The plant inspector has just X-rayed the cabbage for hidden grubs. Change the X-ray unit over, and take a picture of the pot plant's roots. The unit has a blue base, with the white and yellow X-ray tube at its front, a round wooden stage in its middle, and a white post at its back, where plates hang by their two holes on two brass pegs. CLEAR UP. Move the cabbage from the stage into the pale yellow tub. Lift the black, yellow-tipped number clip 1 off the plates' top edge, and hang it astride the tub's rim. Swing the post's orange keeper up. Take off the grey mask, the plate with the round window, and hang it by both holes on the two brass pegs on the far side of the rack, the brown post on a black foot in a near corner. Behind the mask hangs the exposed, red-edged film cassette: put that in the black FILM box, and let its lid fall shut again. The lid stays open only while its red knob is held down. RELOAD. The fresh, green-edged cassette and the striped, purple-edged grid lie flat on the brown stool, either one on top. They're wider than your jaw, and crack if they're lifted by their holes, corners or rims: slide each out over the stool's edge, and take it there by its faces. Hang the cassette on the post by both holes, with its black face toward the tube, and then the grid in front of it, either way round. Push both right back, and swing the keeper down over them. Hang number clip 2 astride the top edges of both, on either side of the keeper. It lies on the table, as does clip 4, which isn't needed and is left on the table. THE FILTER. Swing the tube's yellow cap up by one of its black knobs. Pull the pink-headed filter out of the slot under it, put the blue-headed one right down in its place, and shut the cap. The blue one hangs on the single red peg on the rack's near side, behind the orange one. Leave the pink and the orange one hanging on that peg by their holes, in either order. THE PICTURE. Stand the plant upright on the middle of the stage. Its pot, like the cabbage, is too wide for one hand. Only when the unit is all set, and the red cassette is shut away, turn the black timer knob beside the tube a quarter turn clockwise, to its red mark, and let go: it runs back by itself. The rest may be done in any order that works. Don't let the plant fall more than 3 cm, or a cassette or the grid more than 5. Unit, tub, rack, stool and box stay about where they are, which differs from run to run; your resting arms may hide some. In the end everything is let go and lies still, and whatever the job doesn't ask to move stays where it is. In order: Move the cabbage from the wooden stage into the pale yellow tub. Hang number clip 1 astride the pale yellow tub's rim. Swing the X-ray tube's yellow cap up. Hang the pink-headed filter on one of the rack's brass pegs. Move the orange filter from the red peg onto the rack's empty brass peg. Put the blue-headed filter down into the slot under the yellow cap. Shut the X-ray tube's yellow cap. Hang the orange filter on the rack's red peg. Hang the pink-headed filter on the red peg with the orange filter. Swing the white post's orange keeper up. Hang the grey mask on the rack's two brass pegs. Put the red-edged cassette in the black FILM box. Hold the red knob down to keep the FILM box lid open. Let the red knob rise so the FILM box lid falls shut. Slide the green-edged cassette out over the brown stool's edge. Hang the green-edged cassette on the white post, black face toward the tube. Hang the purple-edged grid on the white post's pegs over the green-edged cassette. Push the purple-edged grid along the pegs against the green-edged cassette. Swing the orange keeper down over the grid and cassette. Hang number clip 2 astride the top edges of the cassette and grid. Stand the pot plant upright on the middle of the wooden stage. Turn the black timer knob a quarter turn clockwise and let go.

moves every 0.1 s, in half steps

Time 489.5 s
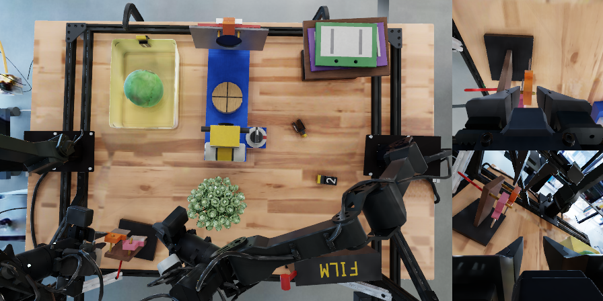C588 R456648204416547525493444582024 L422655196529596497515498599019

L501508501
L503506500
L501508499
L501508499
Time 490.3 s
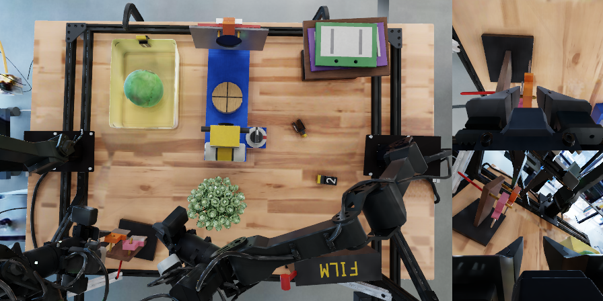C588 R456648204416547525493444582024 L423658196529596497515498599019

L500506500
L500502500500498500482
L500502500500498500482
L500502500500500500489
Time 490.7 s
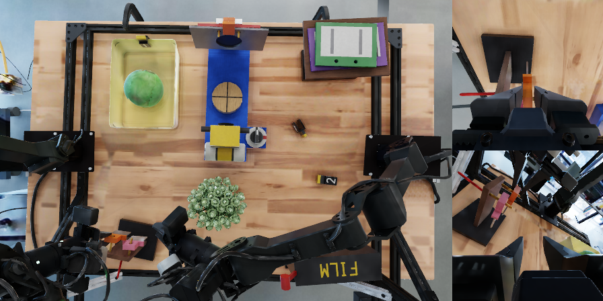C588 R456648204416547525493444582024 L423658196529596497515498599012

L500502503500500500489
L500500503500500500489
hold
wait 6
R495506489499494501500 L500500503504502499490
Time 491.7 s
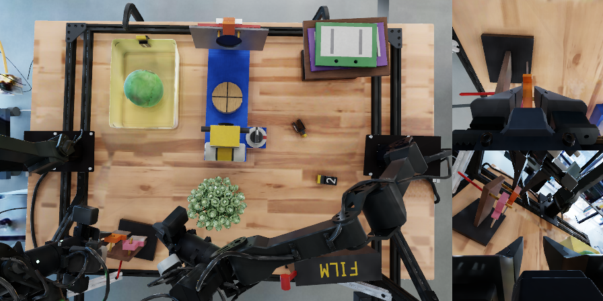C588 R456648204415547525493444582024 L423658196530595497515498599012

R491510479498490504500 L500500506506506497490
R488512473497486506500 L500498506507508496490
R491512479497488506500 L501498504507506496490
R491510479497488506500 L503498511
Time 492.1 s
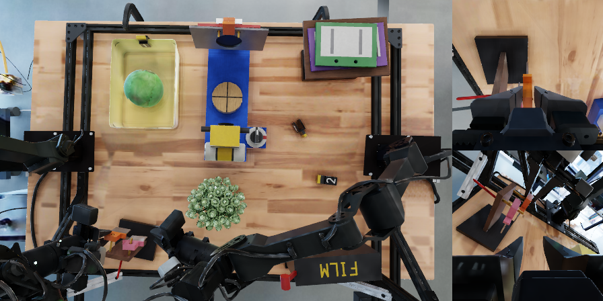C588 R454650200412545517488446583024 L423658197531595501519493598012

R491508476497486506500 L505498520
R489510471496484507500 L506498524
R492510474497486506500 L505498520
R495508480498490504500 L504492521
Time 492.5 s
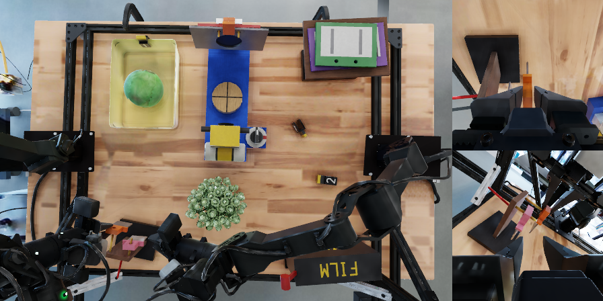C588 R452653195409542508482447583024 L424658202532595501519493598012

R496506484498492504500 L504486521501498499490
R496506484498490504500 L504482524
R497504489500494503500 L503476511501496499490
L501470501501494499490
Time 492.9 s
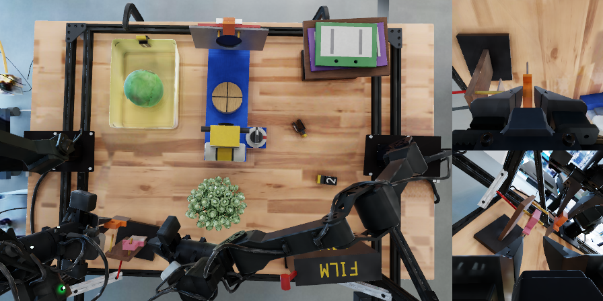C588 R452654193408540503479447582024 L425654206532595503517491598012

L499468493501496499490
L500468494501494499490
L500468494501494499490
L499468496501494499490
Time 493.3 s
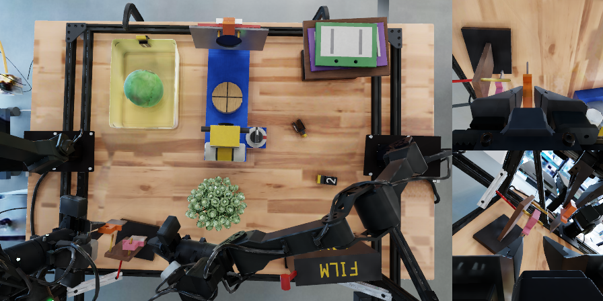C588 R452654193408540503480447582024 L424648205532594505513490599012

L499474496
L502476490499496499490
L503476483497496497490
L503474480496496496490
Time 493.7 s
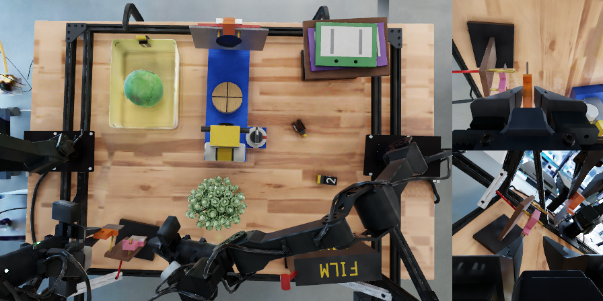C588 R452654193408540503480447582024 L424643202533594506510490599012

L503476480496496496490
L502476479497496497490
L503474480497496497490
L502474482499496496490
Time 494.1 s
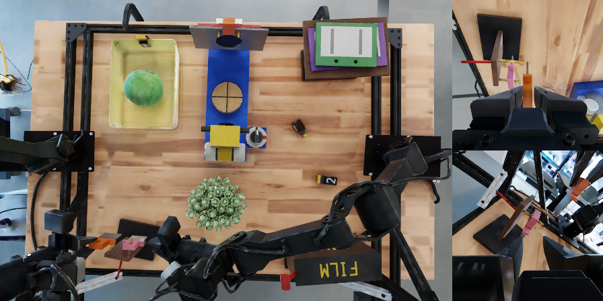C588 R452654193408540503480447582024 L425639199535593505508492599012

L503480483
L502486479497498497490
L502492473493500498490
L504492469493500498490
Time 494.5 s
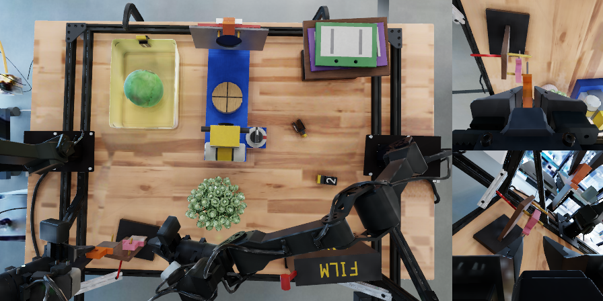C588 R452654193408540503480447582024 L425637194537593504507494600012

L505494468494500497490
L504494469494500497490
L504494469493500498490
L504492469493500498490
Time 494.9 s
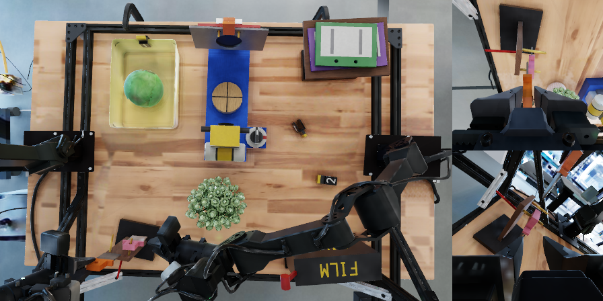C588 R452654193408540503480447582024 L426636188538592500507497600012

L503492475
L502498473496500498490
L502506470496500498490
L501508469494502500490
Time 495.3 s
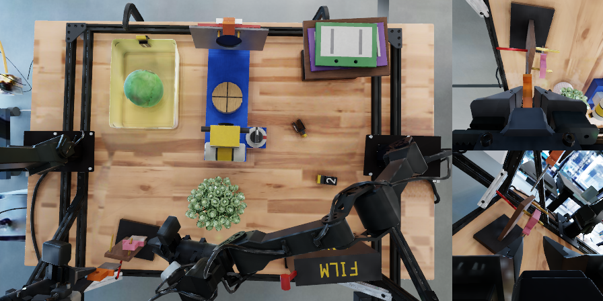C588 R452654193408540503480447582024 L426636183538592498507500600012

L501508469493502498490
L504506469493502498490
L504506469
L504506469494502500490
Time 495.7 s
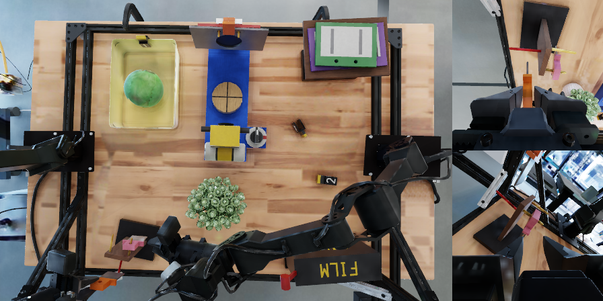C588 R452654193408540503480447582024 L427638177539592494508503600012

L501504475
L499510476494502500490
L499516476
L501518475497502500490
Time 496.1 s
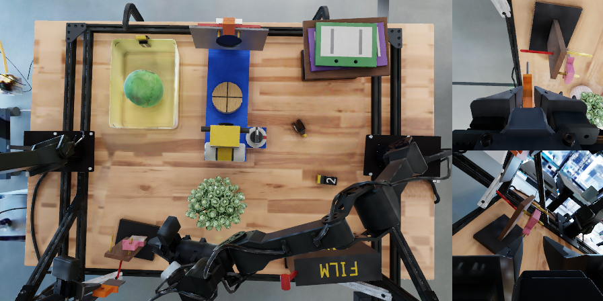C588 R452654193408540503480447582024 L427641172539592491509506599012

L499518476496504501490
L499518476496504501490
L499518476
L498520474499504501490
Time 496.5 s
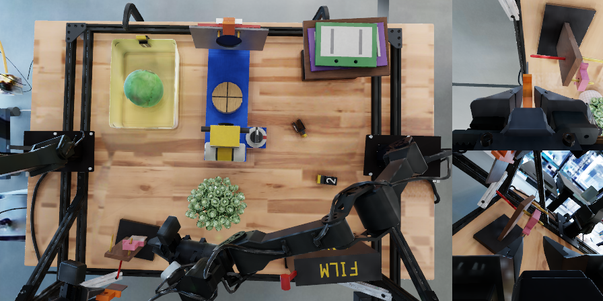C588 R452654193408540503480447582024 L427645168538592489511508599012

L499516479
L498518486499504501490
L497524489499504501490
L496528490500504503490
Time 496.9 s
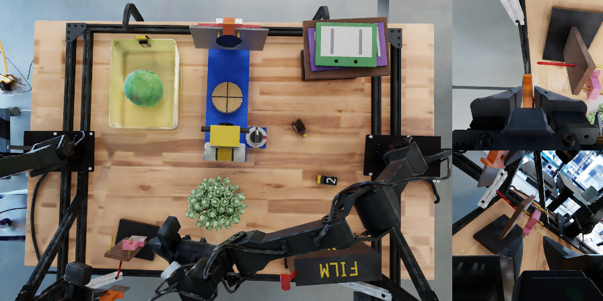C588 R452654193408540503480447582024 L426649165536592487513509599012

L495526489500504503490
L496524490500504503490
L497522491
L496520490499504501490
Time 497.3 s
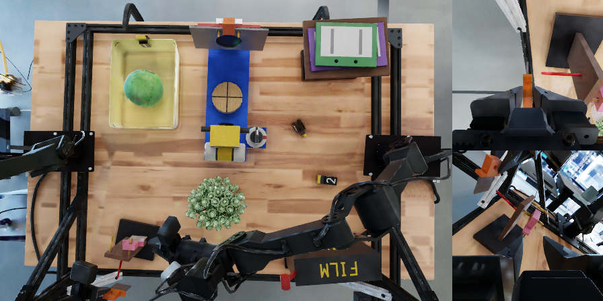C588 R452654193408540503480447582024 L425654164534593487515508598012

L497518491
L497510494
L499508499500502503490
L496510498
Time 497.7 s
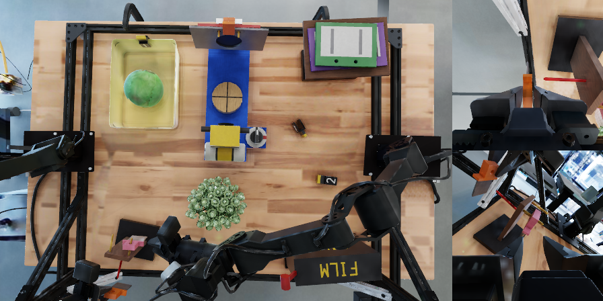C588 R452654193408540503480447582024 L425657163533593486517509598012

L497514500
L500512500501502501490
L499510499
L499508499
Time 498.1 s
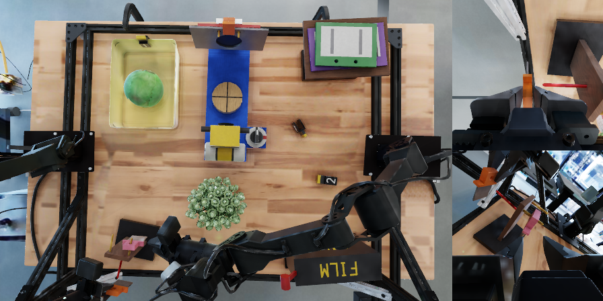C588 R452654193408540503480447582024 L424659163531594487518508598012

L497508500
L496508498
L499506499501500501490
L500504500
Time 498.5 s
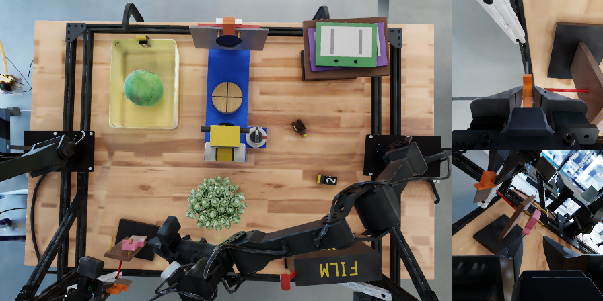C588 R452654193408540503480447582024 L424661163531594487518508598012

L500504500
L499506499
L499506501500502500490
L499506501
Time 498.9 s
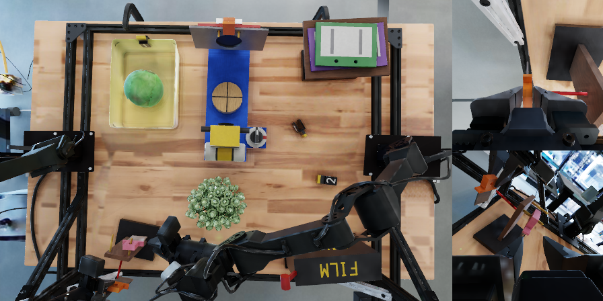C588 R452654193408540503480447582024 L424662164530594488518507598012

L499508501
L499506499501502501490
L499506499
L500504500
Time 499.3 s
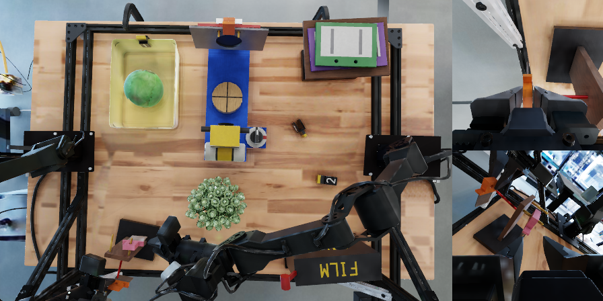C588 R452654193408540503480447582024 L423664164530595488519506598012

hold
hold
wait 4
L501498507500500503490
L502498514503500506490
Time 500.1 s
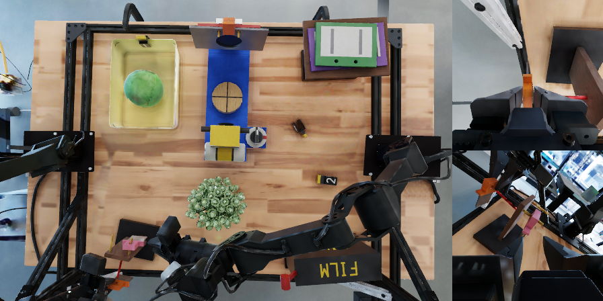C588 R452654193408540503480447582024 L423664165529595488519507598012

L502500520
L502500520
L501502516
L504504516
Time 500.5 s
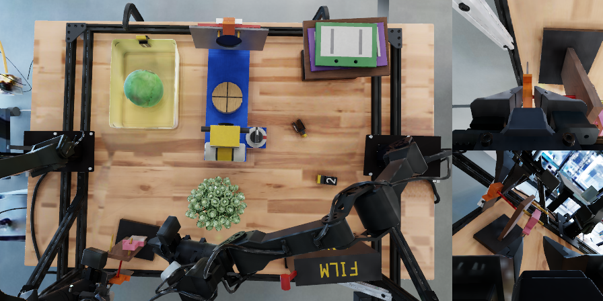C588 R452654193408540503480447582024 L424664168527596489519506598012

L502502514
L501502513
L503502511
L503502511
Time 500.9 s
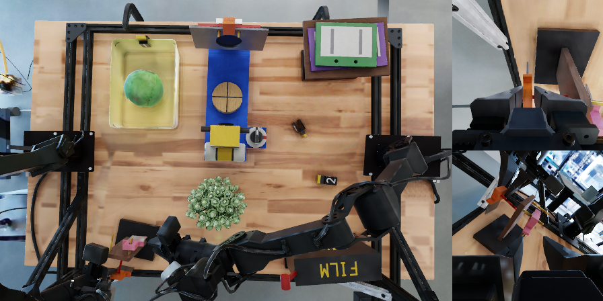C588 R452654193408540503480447582024 L424664171527596489519506598012

L501502510
L503502509
L503502509
L503502509
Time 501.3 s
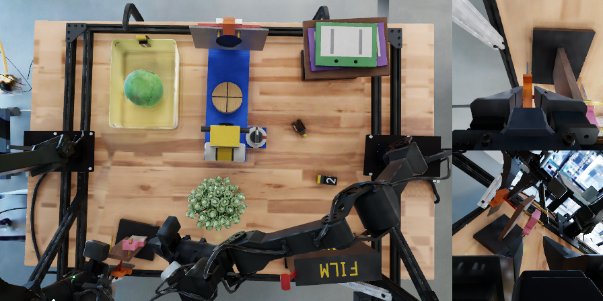C588 R452654193408540503480447582024 L425664173527596489519506598012

L503502509
L500502508
L500502508
L501502507
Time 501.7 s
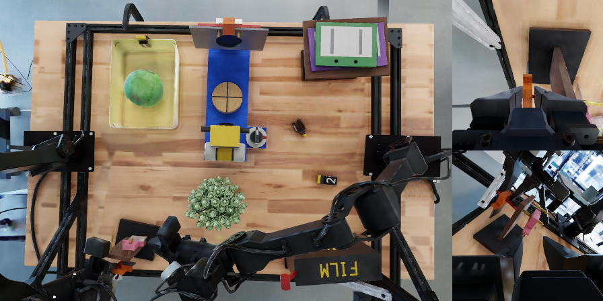C588 R452654193408540503480447582024 L425664174527596489519506598012

L501502507
L500502508
L501502510
L500502506
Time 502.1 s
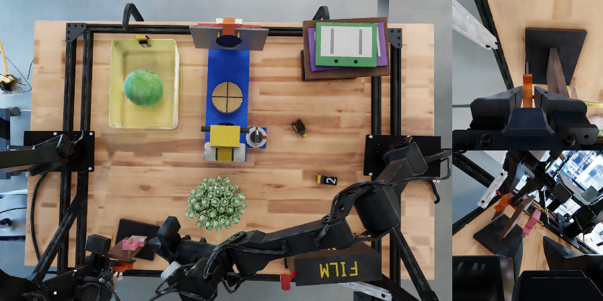C588 R452654193408540503480447582024 L425664176527596489519506598012

hold
hold
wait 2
L501500501501500499514
L500498500500500500507
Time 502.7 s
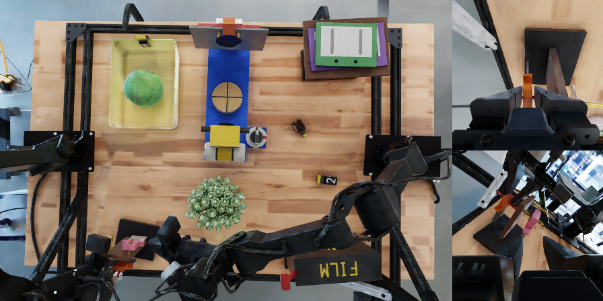C588 R452654193408540503480447582024 L425664176527596489519506598017

L500500500500500500505
hold
hold
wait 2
L497488503
